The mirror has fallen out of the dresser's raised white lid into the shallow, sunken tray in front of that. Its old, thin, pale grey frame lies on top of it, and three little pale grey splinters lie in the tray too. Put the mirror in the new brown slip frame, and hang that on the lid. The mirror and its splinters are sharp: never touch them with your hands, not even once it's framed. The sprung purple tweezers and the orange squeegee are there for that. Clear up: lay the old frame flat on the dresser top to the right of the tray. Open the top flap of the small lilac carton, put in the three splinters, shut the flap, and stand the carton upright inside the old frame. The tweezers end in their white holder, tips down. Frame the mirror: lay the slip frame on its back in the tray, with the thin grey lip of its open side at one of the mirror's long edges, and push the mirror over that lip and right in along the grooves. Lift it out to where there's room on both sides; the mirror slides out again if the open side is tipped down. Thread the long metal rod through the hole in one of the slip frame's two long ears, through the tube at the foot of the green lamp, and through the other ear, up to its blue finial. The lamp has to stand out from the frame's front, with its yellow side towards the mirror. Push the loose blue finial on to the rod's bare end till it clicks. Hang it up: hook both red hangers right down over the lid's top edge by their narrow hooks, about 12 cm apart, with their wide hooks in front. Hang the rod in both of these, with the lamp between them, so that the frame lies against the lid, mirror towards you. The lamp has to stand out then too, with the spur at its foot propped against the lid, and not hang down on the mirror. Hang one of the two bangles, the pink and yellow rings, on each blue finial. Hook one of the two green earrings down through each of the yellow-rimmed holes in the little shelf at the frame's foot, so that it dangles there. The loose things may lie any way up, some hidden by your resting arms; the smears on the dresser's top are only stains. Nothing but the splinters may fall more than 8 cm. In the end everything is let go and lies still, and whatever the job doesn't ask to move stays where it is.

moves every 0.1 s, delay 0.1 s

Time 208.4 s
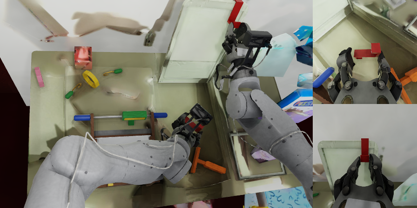C564 R598644385485484598599501515025e651641259 L587713325551557564577502437071e493630268

L500508499
L501507499
L501505499
L500502500
hold
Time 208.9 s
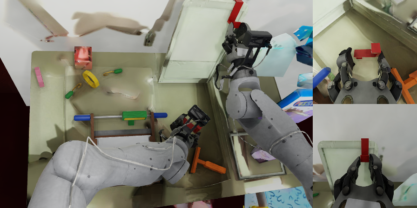C564 R598644385485484598599501515025e651641259 L586716325551557564578502437071e494632266

hold
hold
R500500500499500500518 L501501499500500499532
R500500500499500500518 L501501499500500499532
R500499500500500500516 L500501499500500500528
L500499500500500500509
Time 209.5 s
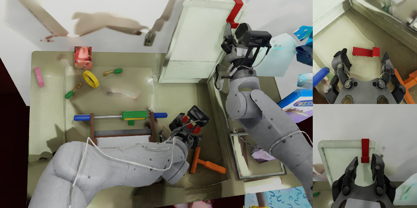C564 R597645385485485598599501515042e651640259 L587716325551557564577502437102e494632266

hold
hold
hold
R502502486 L492491491
R503504473 L484483482
R503507470 L484482480
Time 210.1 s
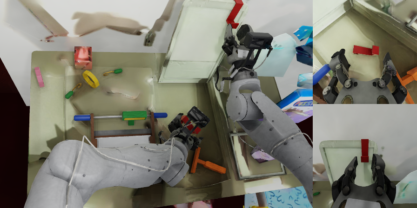C564 R598645380485484598599501515042e653640256 L584713321551557565578502437102e489631267

R502511471498498499500 L483478484500500500484
R502514470496497498500 L481473488499500500484
R503515471495496497500 L481472491499500500488
R501518475493495496500 L481471496499499501460
R500520479491494495500 L482469499498498501460e474485502
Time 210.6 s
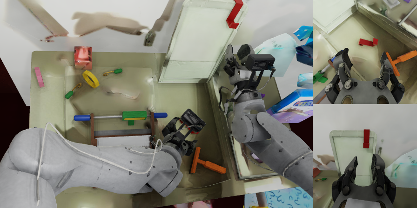C564 R599651367480491598598498520042e662637248 L574701315549559564578502438075e476624270

R499521480491493495500 L481466503498498500465e473485500
R500513487495495496500e509494490 L487476503499498499485
R500514487494496496500e508494491 L484479504499498500495
R499517484493495496500 L478478502498498501500
R499519481492493495500 L472473505499497501500
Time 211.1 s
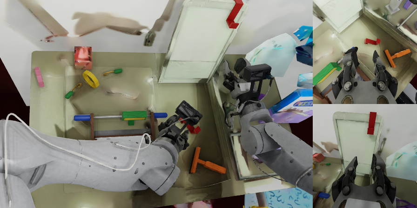C564 R598660359470506595595494530042e668632243 L565689316546561564581501441041e465617270

R500514487494495496500 L482482503
R500513487494496496500 L479487503498498501500
R499517484492495496500 L471489503497497502500
R499521481491493495500 L464485506497497501500e470489486
R500514487495495497500 L477490503e479496488
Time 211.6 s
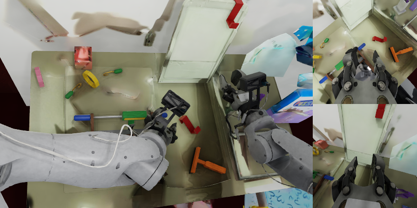C564 R598668352462521590591492540042e672627241 L552681317542565563583500444041e454609267

R500514487495496497500 L476493504498497501500
R499517483492495496500 L471495502497497501500
R499520481491493495500 L463492505497496502500
R500513487494495497500 L474494503498497501500
R501513488494496496500 L476494503498498501500e483496485
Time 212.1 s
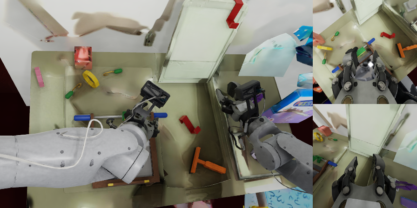C564 R598676345456533584587491549042e675622239 L538678319538568563586500449041e443605260

R499517484493494495500 L470495502497497501500e480495481
R499519481492493495500 L462493505497495501500
R500512488495496497500 L475495503498497501500
R499511489495496497500 L475494504499498501500
R498516485493494496500 L471494503497498501500
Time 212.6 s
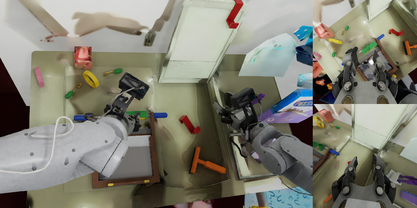C564 R598684337452546575582492557042e677619239 L524676320534571561588499452041e435601253

R499518482492493495500 L461493505497496502500
R500512489495496496500 L475494504498497501500
R500512489495496496500 L475495503498497501500e490497484
R498515485493494496500 L470494503497497501500e488496480
R499518482492493495500 L462493505497496502500
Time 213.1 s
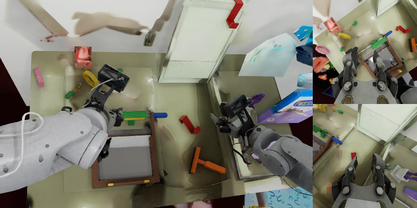C564 R597693329449558563575494566042e678617239 L509673322529575559590499457041e430596245

R501512489495496497500 L474495503498497501500
R501512489495496497500 L474496504499497501500
R500516486493494496500 L469498504497497501500
R500518484492494495500e498506498 L462497506497496502500
R500512490495496496500e498506498 L473497505498497501500
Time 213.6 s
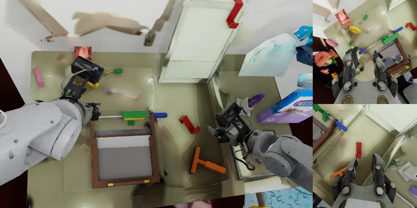C564 R598701322449569550568497574042e678617239 L493672323524579556592499462041e425593237

R498511491496497498500 L478499503499497501500
R499511491496496498500 L480501502499498501500
R499510491496497498500 L480502503498498501500
R499507494497498498500 L484502502
R498506495497498499500 L488501502499498501500
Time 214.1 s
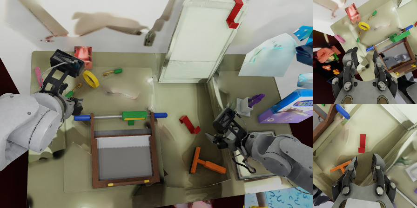C564 R597706317449575543564500577042e677619239 L484672324521581555594499465041e424592233

R498505496498498499500 L490501501
R499504497499498499500 L491501501e499504495
R499504497499498499500 L491502501
R499504498498499499500 L492502501499499500500
R498504497498499499500 L492502500
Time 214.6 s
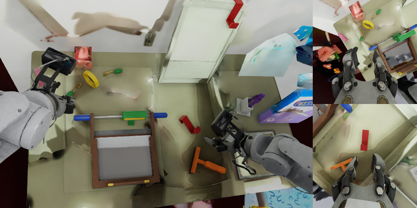C564 R598708315450577539562501579042e677619239 L480672324520581555594500466041e423592231

R498502498 L494501500
L496500500
hold
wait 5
R494506505500503500500
R489511509501507500500
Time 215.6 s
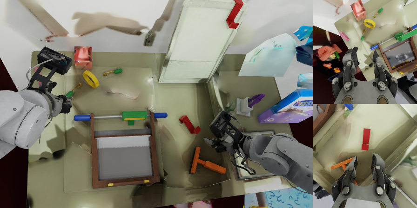C564 R597709315451578539563501578042e675621240 L478672324520581555594500467041e423592230

R485512509501507501500
R487510506500506501500
R492509504499503501500
R494508503
R496507504
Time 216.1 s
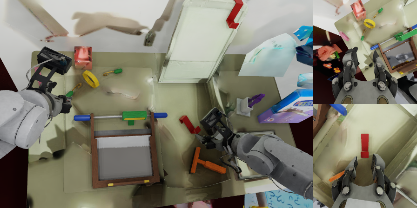C564 R592714318453577543569501573042e671628241 L478672324520581555594500467041e423592230

R496505504
R496505503
R496506503
R496505503
R498502502500501500460
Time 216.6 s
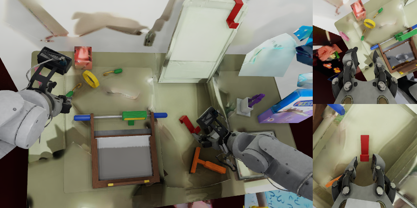C564 R590717320453577543569502573042e669631242 L478672324520581555594500467041e423592230

R500500500500501500460
R500500500500500500471
R500500500500500500476
R500500499500500500476
R500500499500500500476
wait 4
R499480503501501500490
R498461506502502501490
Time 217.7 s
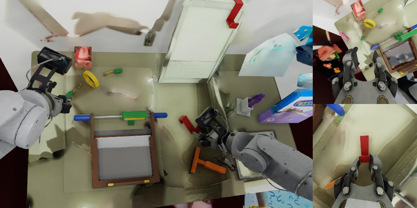C564 R590715320454578543570501572025e670630243 L478672324520581555594500467041e423592230

R493449520507505504490
R491448531511508505490
R487449533513510507490
R486449532514511508490
R484452528515511509490
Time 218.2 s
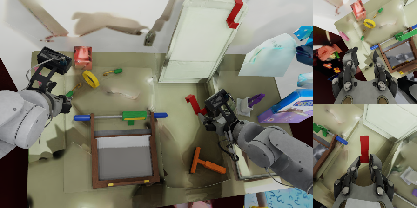C564 R586690333456564563580496560025e671629243 L478672324520581555594500467041e423592230

R483452526515510509490e489517498
R483454524514510508490e485521499
R483454524514511509490
R483454524514511509490
R483454525514511509490
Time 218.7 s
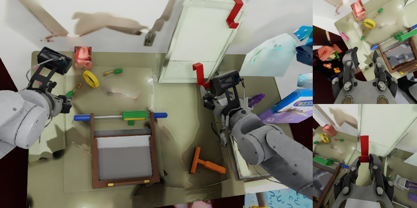C564 R580668346464539585591495541025e664636244 L478672324520581555594500467041e423592230

R483451526515511509490
R483452526514511509490
R483454528514511509490
R482454532514511509490e453526515
R484467534510507507490e454522514
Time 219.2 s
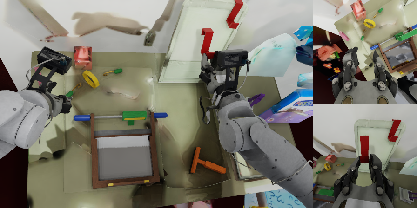C564 R573644360479511597598499521025e650645251 L478672324520581555594500467041e423592230

R488480534506505506490
R493486533504504503490
R494489523503503502490
R496493520e479505507
R497498520e480505505
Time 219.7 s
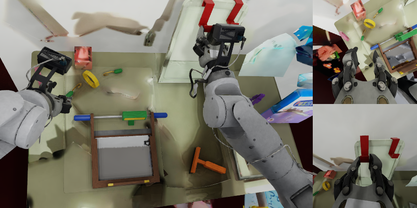C564 R569637373484503599599503516025e636650257 L478672324520581555594500467041e423592230

R498500519
R498500516
R498497513
R498498510
R498498509
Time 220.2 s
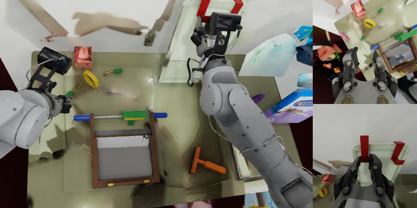C564 R568638380485503599599503515025e630650260 L478672324520581555594500467041e423592230

R498499509
R499499509
R499499508e491501502
R499498506e493501501
R499499503
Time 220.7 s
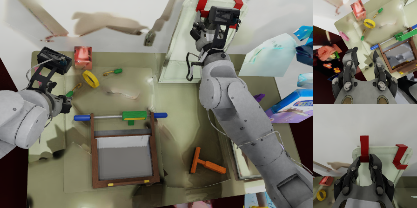C564 R568637384485503599599504515025e628650262 L478672324520581555594500467041e423592230

hold
hold
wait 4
R500504500
R500509500
R500512498
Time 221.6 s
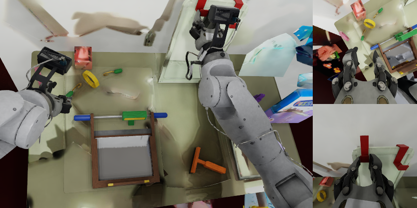C564 R568638384485503599599504515025e627650261 L478672324520581555594500467041e423592230

R500514497
R500509497
R500508497
R500507497
R500508497
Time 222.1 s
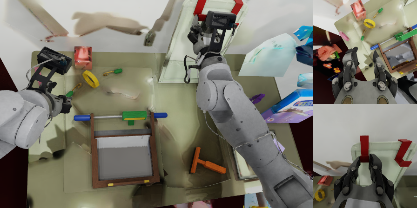C564 R568642383485503599599504515025e627651260 L478672324520581555594500467041e423592230

R500509497
R499509497
R499509497
R499505498
R500503499
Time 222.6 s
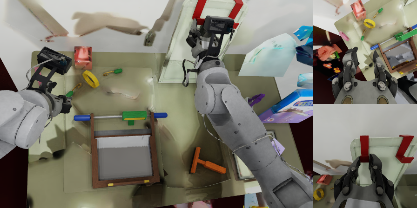C564 R568645382485503599599504515025e627652258 L478672324520581555594500467041e423592230

hold
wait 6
R500500500500499500518 L488505503503492500500
R500500500500499500518 L477510507507484500500
R503500485500500500516 L475513504507484499492
R504499470 L478513502506486499492
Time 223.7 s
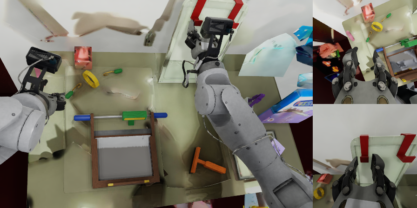C564 R568645381484503599599504515042e629652257 L471675327510576564599501483039e423593229

R503500469 L482510502505489500495
R498505469497495496500 L480511503506488500500
R494508466495491493500 L476512505507484499500
R496505477497493495500 L484510502504489499500
R494508484496491494500e515497493 L484510503505490499500
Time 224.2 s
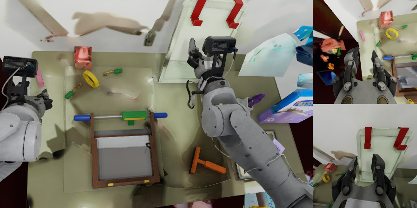C564 R568647366477509597597500523042e638652250 L461680328495569572600501506034e423597228

R490512485493487492500 L476510506508485499500
R490513484492486490500 L483510502504490500500
R490513486492486490500 L497505499
R488512486493485490500
R489511486493486490500
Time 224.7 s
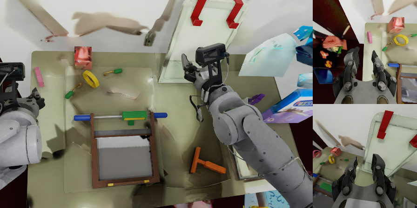C564 R561655358457527586588490547042e646649250 L454682329486565575598500519034e424600228

R489511486493486490500
R488511487493486490500
R489511487493486490500
R489511487493485490500
R490512487493486490500
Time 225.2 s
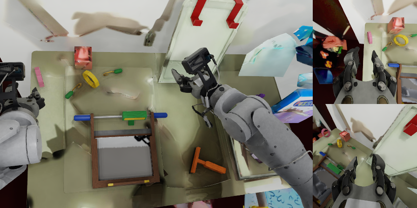C564 R554662349443547568570484570042e650643255 L454682329486565575598500519034e424600228

R490513488493486490500
R488513487493486490500
R489512488493486490500
R487511487492486491500
R487511488492486491500e486497516
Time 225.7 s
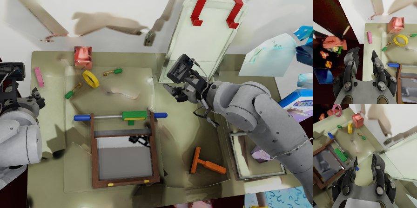C564 R549671341439566544547484587042e648640262 L454682329486565575598500519034e424600228

R486511487493485490500e483498517
R485511487493486491500
R485511487493486491500
R486512487492486491500
R486511487492485491500
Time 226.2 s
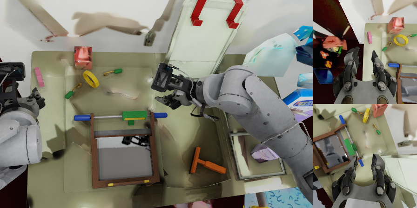C564 R544678333444581519520492598042e639638270 L454682329486565575598500519034e424600228

R486511487493485490500
R486510488494487491500
R487508490494489493500
R490507492495491494500
R494503496498495497500e494487512
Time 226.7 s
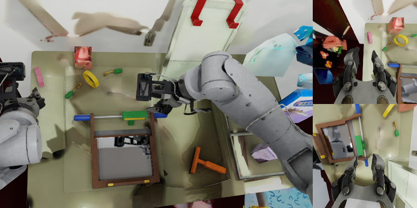C564 R539684327455589498499502600042e630634278 L454682329486565575598500519034e424600228

R495502496498495498500e498485511
R499503498498495496500
R498504498498496496500
R495503496498495497500
R495503496498495497500e494486510
